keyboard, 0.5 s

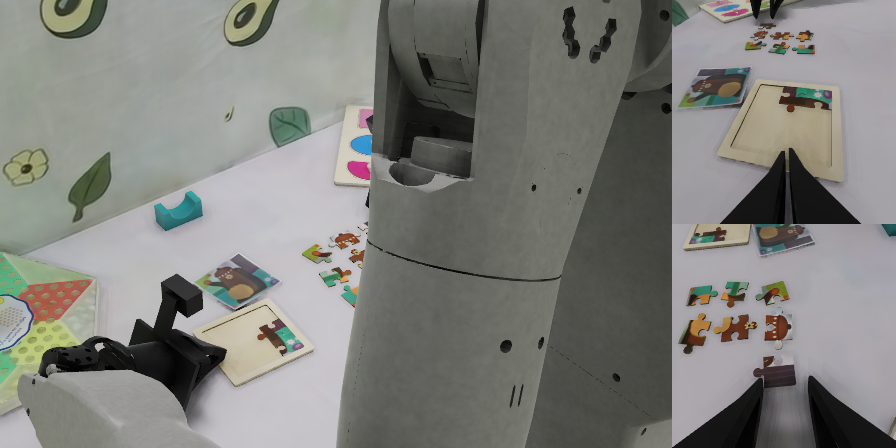R 64 800 1089, -59 68 -44, -54 7 84, 38. L -140 806 807, 61 45 65, 73 1 -69, 3. Camera 823, 0 61 80, 100 0 0

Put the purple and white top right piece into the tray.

R> f3 s2
